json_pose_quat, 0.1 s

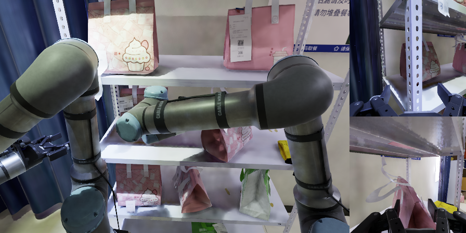R 425 -34 590, 67 -74 0, -74 -67 0, 56. L 250 534 517, 91 -42 0, -42 -91 0, 88. Camera -349 10 966, 87 14 -47, 16 -99 0
{"right": {"position": [0.425, -0.034, 0.590], "rotation": [0.287, 0.646, -0.288, 0.646], "gripper": 0.056}, "left": {"position": [0.250, 0.534, 0.517], "rotation": [0.154, 0.690, -0.153, 0.690], "gripper": 0.088}}

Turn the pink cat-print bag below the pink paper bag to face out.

{"right": {"position": [0.412, -0.020, 0.591], "rotation": [0.282, 0.648, -0.284, 0.648], "gripper": 0.084}, "left": {"rotation": [0.154, 0.690, -0.154, 0.690]}}
